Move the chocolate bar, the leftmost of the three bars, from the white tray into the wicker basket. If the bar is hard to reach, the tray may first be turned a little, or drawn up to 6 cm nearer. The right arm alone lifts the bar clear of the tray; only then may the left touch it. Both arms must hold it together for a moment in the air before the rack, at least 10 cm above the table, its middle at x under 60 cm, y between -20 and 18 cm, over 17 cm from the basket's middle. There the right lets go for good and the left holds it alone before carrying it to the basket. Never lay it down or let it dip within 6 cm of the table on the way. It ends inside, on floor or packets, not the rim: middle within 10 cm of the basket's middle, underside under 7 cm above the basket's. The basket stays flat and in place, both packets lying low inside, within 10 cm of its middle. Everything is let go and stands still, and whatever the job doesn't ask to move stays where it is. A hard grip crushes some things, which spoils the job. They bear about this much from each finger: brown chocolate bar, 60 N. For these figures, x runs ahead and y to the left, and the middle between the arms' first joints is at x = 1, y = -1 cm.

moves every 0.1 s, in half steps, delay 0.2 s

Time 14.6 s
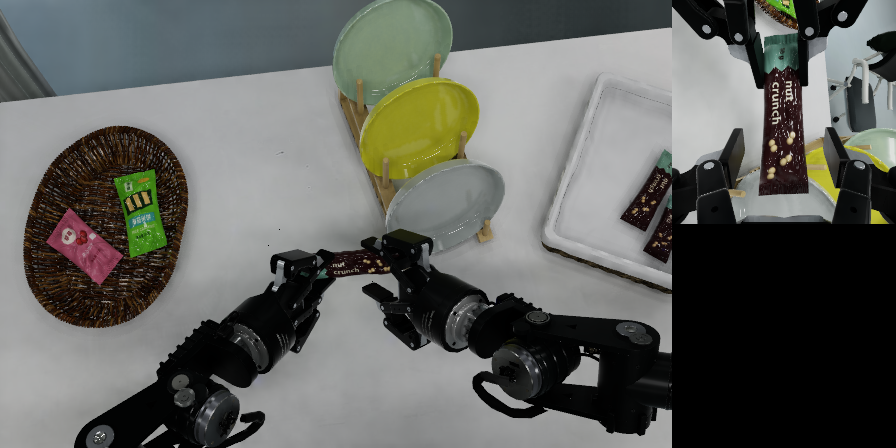C572 R511735313440558555496429570062e607679268 L498737313551550570495421561031e422689228

R527494495500504500500 L430504498487474486490
R522496499 L444508498491480491490
R518498498 L444508500493484493490
R518498498500504500500e510484501 L434510500493482489490
R521498496e512484501 L419512503491480491490
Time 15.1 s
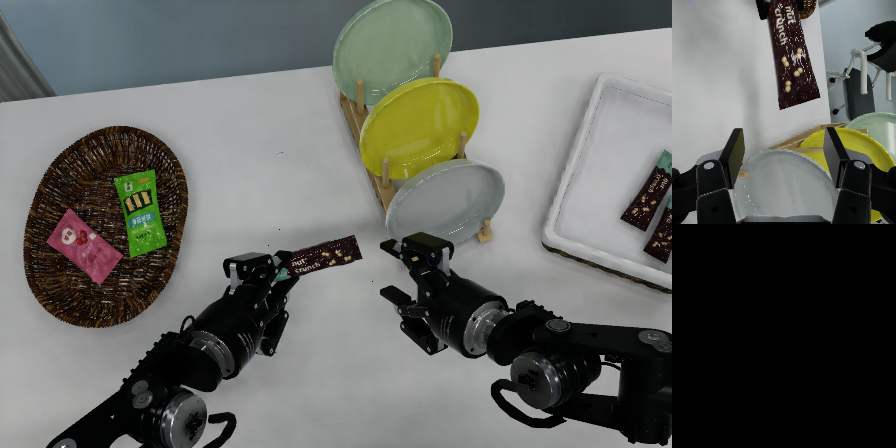C572 R516733313442558556497429570062e611677266 L485738313544551574476427564031e418688222

R514496500 L444512500493486495490
R514496500500502500500 L445510502494486495490
R516498498 L435512503493482491490
R520498498500504500500 L419516505491480491490
R516500500 L445512502495486493490
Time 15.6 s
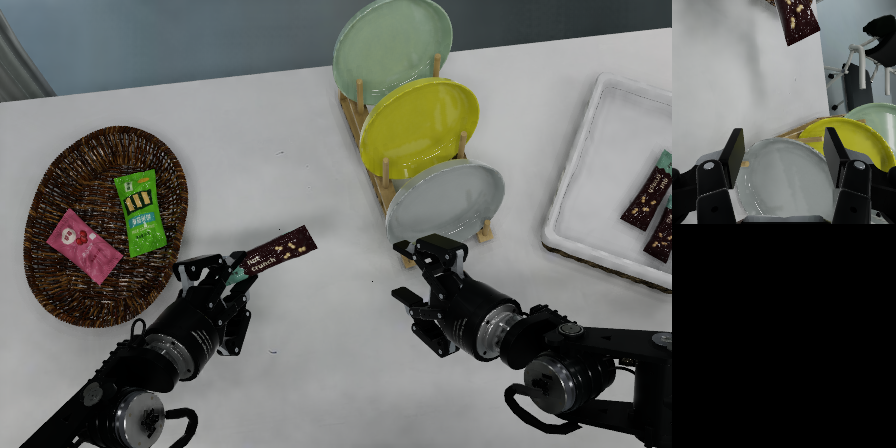C572 R520733312442558558499429571062e614675265 L469740314537552577461434564031e415685216

R514500498e506486503 L445514502495486493490
R518498498500502498500e508482503 L437516505491484489490
R520494502500502498500 L421520507491480491490
R514498502 L445512504494486495490
R514500500500502500500 L447516504493486493490
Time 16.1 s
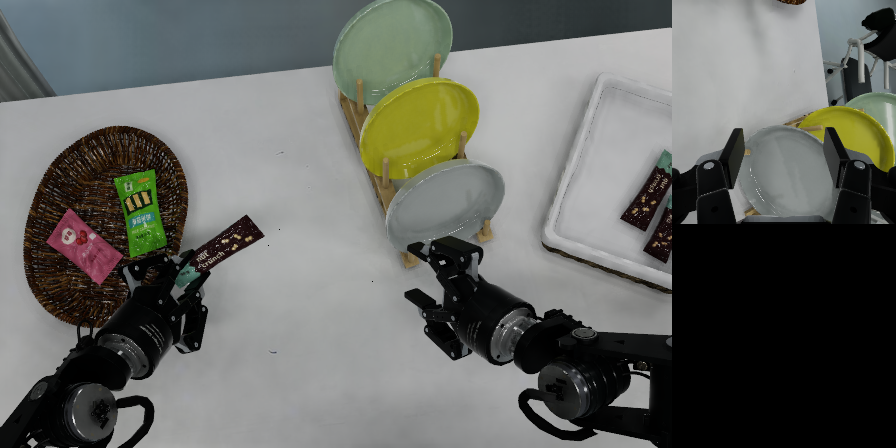C572 R524732312444558559501429571062e616672265 L454743315530554578446442561031e414684212

R514498498500504500500 L439520507493484491490
R518500498 L425524507491480491490
R512500499e504486502 L451516504493486493490
R512500499500502500500e502484504 L451518506495486493490
R512496501502502498500 L443524510493482489490
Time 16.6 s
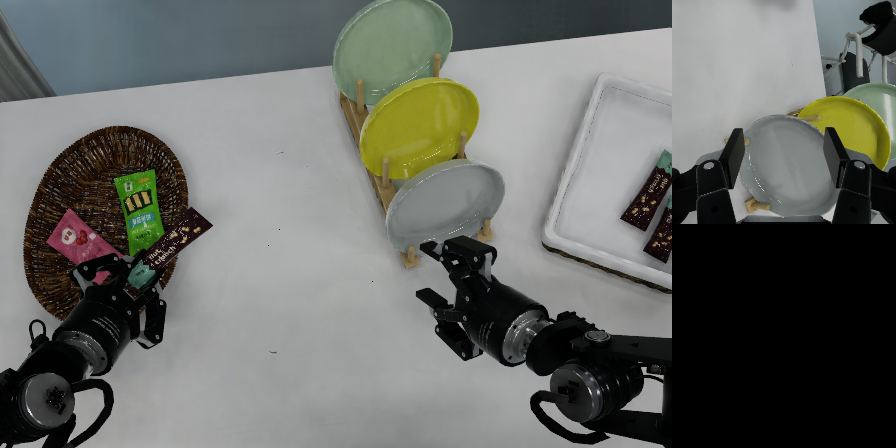C572 R528732311445559560502430571062e618671263 L439748316523558578434450556031e414684212

R514498502500504498500 L432528510491478489490
R514500502 L438528513489476487490
R514498500500504500500 L438532515490474485490
R510500499 L458522513493480489490
R510502499 L466524512491480487490
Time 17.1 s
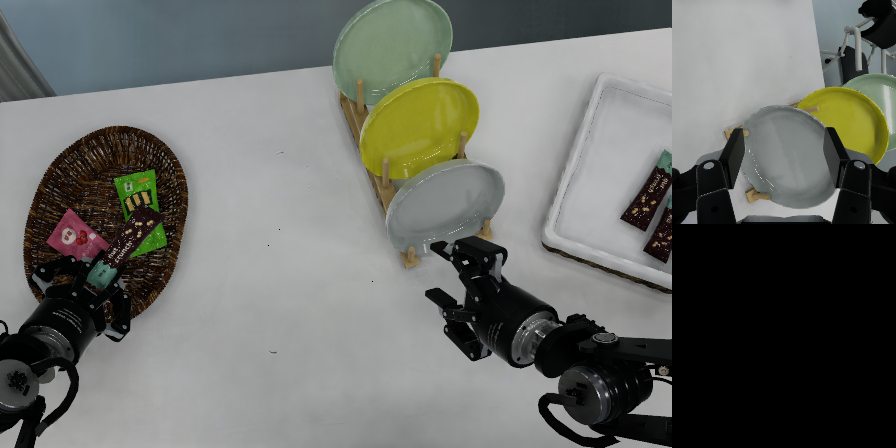C572 R531731312447558562504429570062e619669263 L424755318514562577419462546031e415686215

R510500501500502500500e502486504 L462530512490474483490
R508502499e499486506 L460534514488468483490
L470532515488468483490
L480528514488470481490
L484526512488470481490
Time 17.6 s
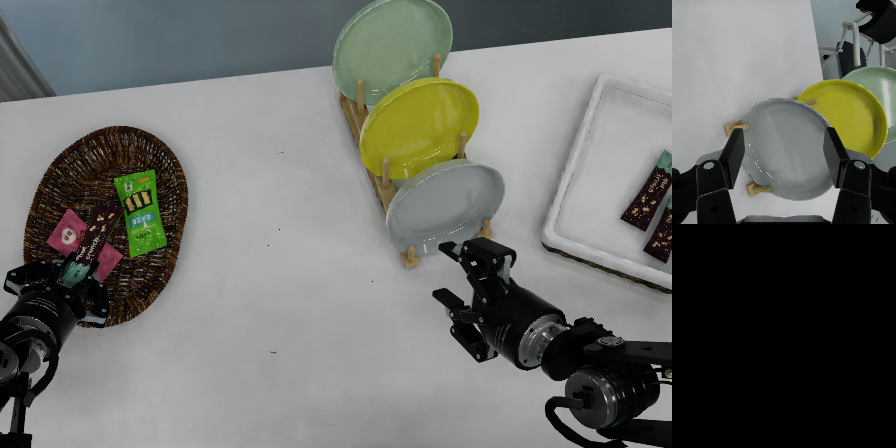C572 R532731312448558562505429570062e620667263 L414763320505569573406478527031e419690221

L490524513488470483490
L495520511488470483490
Re495486509 L499510510493482489490
Re493484511 L499508510495488491490
R498496504 L497512508495486491490
